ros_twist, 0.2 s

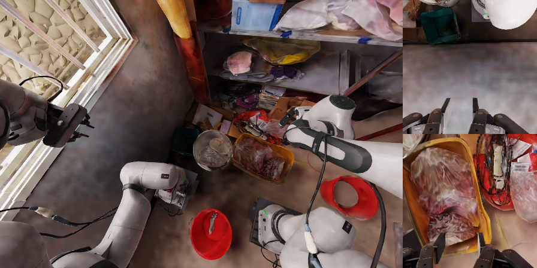R 419 -254 578, -4 7 -100, 90 -42 -7, 49. L 80 531 969, 3 23 -97, -100 3 -2, 34. Camera 76 -5 1346, 28 27 -92, 34 -93 -17

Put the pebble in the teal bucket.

right_twist: {linear: {x: 0.000, y: 0.000, z: 0.000}, angular: {x: 0.00, y: 0.00, z: 0.00}}
right_gripper: {position: 0.050}
left_twist: {linear: {x: -0.101, y: 0.121, z: 0.183}, angular: {x: 0.06, y: -0.01, z: -0.01}}
left_gripper: {position: 0.033}
